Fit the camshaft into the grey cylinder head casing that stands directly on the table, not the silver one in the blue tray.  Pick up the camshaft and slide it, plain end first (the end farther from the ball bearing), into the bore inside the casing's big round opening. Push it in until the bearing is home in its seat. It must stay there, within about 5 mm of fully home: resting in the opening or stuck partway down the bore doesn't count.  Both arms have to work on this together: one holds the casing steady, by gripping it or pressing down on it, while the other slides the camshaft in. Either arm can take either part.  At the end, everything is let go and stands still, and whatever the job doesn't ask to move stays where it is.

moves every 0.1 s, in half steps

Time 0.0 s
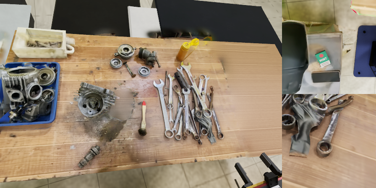C561 R613631264479536591591473531078e641599133 L399629243501600502598499520078e406608198

R500500500500500500466 L500500500500500500466
R500500500500500500466 L500500500500500500466
R500500500500500500483 L500500500500500500483
hold
hold
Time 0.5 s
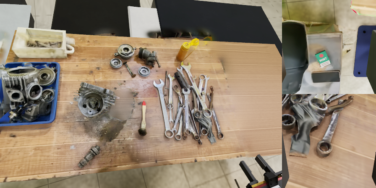C561 R613631264479536591591473531045e641600133 L399629243501600502598499520046e406608198

hold
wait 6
R495498503500500502500e500504502
R476494511502498510500e501512512
R451488521502494520500e502526526
R427480532504490528500e503536540
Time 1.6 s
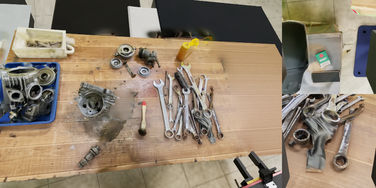C561 R605629267473533591593483534044e641603138 L399629243501600502598499520045e406608198

R406468539505488534500e502546555
R388460541505484540500e500552567
R372452540505478544500e499554582
R359444537504474544500e500554596
R351438528499470543500e500550611
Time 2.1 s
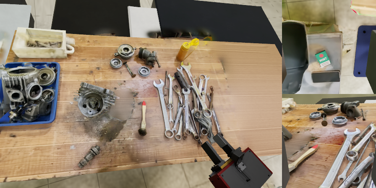C561 R571618276446514583584520551044e641616159 L399629243501600502598499520045e406608198

R348434517496466540500e498542621
R350436506494462536500e495532628
R354442497492460530500e493520637
R363452491491462523500e494508641
R375466488486462513500e492494643
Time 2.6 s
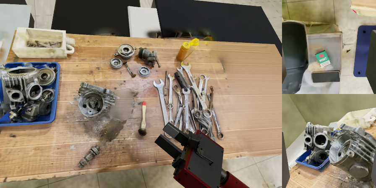C561 R531604276418502557551549571044e640622194 L399629243501600502598499520045e406608198

R391480489485464507500e492478641
R407492494484470501500e493464635
R425508504484476491500e493452628
R444516516483480489500e493442618
R462522531483488487500e495434608
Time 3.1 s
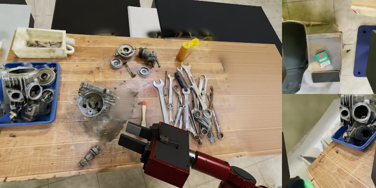C561 R509606276407513534534562570044e638611228 L399629243501600502598499520045e406608198

R480524547484496483500e496430595
R492522559486500483500e498428582
R504518565488504484500e499426572
R513512569491508486500e501430559
R519506569491510488500e500436547
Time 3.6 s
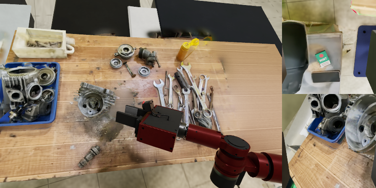C561 R509612292411531533546566560044e637593247 L399629243501600502598499520045e406608198

R522502563494510489500e502446536
R520498553496510493500e502456526
R515496540497508495500e500468518
R509498525497504497500e500480510
R504498509e501492504
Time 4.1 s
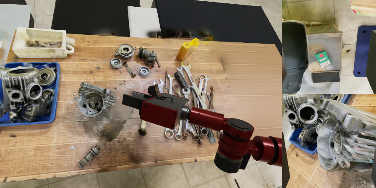C561 R513613302415538538553566553044e637584253 L399629243501600502598499520045e406608199

hold
hold
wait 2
L510502506500502500500e503500503
L536508525500512498500e515496511
L569516544499522496500e529492520
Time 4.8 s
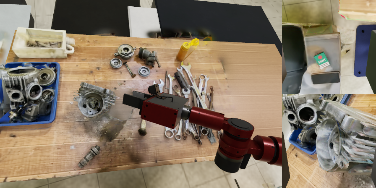C561 R513613302415538538553566553044e638583253 L405630247502600502599498514045e409607200

L603520559497530497500e541486530
L635522565497538497500e551480536
L657522564500544498500e561476538
L670520557502548500500e568470538
L678518545505548503500e573464535
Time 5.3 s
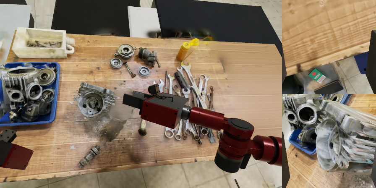C561 R513613302415538538553566553044e638583253 L445637264504600501597496475045e423601209

L675514531505546505500e575460533
L662510520508544507500e572456529
L642506512510538510500e566458522
L618504507510534510500e561460515
L593500504510528508500e550466512
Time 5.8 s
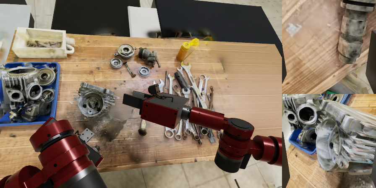C561 R513613302415538538553566553044e638583253 L483640269498600509581507442045e441591216

L566500502508518507500e536474506
L537500502505510503500e521484504
L513498501e506494501
hold
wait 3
L497512497
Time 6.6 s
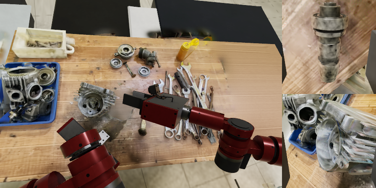C561 R513613302415538538553566553044e638583253 L490640269497599512577510437045e445588216

L492522493
L490528494500502502500
L495518497
L495516495e509520484
L492524493e508526480
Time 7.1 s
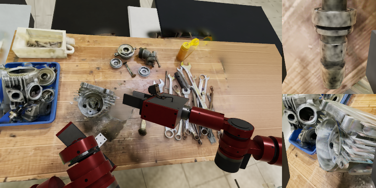C561 R513613302415538538553566553044e638583253 L488645268496599513576512436045e444592214

L495528489
L495516495
L495514495
L495518495498502500500
L493520495e505516485
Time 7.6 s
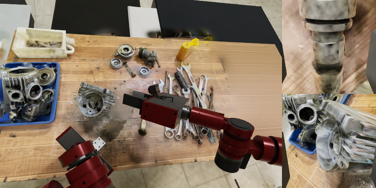C561 R513613302415538538553566553044e638583253 L487650267496599512575511435045e444595212

L493516497e509518484
L501516494
L497514495
L495512495
L497508497
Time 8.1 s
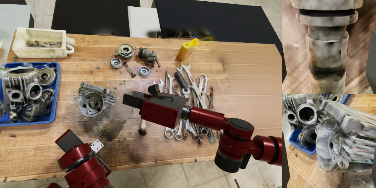C561 R513613302415538538553566553044e638583253 L486653266496599512575511435045e444598209

L498508500
L498510500
L498510500e508508490
L500510500e510508490
L503508497
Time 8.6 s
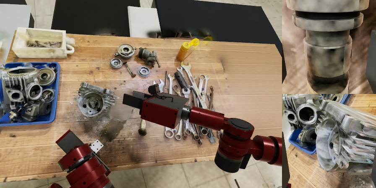C561 R513613302415538538553566553044e638583253 L486656266496599512575511435045e445599208

L500506500
L500506500
L500506500
L500506500
L498506500
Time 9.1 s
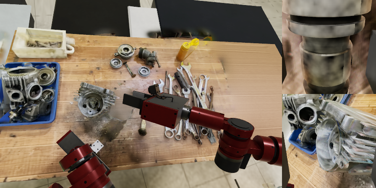C561 R513613302415538538553566553044e638583253 L486657266496599512575511435045e445599208

L498504498
L500502498500502500460
L500502500500502500460
L500500500500500500472
L500500500500500500472
L500502500500500500472
L500494500
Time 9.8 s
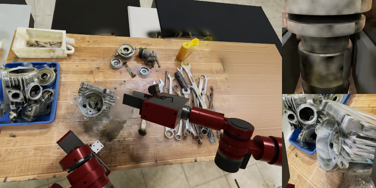C561 R513613302415538538553566553044e638583253 L486657266496599512575511435030e445600208

L500486500
L500490500
hold
hold
hold
L500494502500516500490
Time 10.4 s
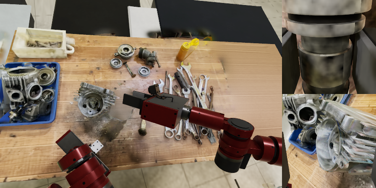C561 R513613302415538538553566553044e638583253 L486656266497599512573510432030e445599208

L499490504500532500490
L497494507502534500490
L497498507502534500490
L497500505500534500490
L497500505500534502490
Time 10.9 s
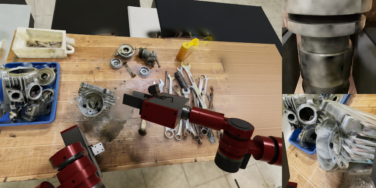C561 R513613302415538538553566553044e638583253 L486655267501599512547510412030e440599210

L495498507500536502490e498502498
L497498507500536500490e500502498
L502500502500534498490
L497500505500534500490
L497500507500534500490
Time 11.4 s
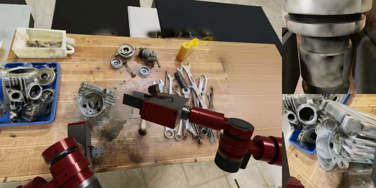C561 R513613302415538538553566553044e638583253 L485655269506599511513510401030e438598211

L497498507500534500490
L497498507500534502490e502500500
L497500507500534502490e506500499
L502500502500534498490
L499498504502536500490
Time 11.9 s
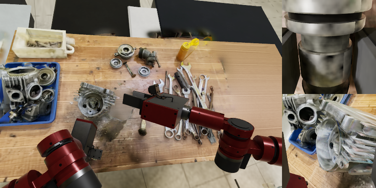C561 R513613302415538538553566553044e638583253 L485655270509599509479511403030e437597212

L497500507500536500490
L497500507500534500490
L497498507500534500490e503494503
L497498505500534500490e507494503
L503498503500534500490
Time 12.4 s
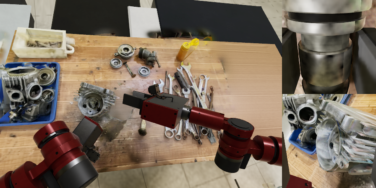C561 R513613302415538538553566553044e638583253 L485655271512599505447510416030e436594214

L499500504500534500490
L499498506502534500490
L499498506500536500490
L499498504500536500490
L499498506502534500490e510488506
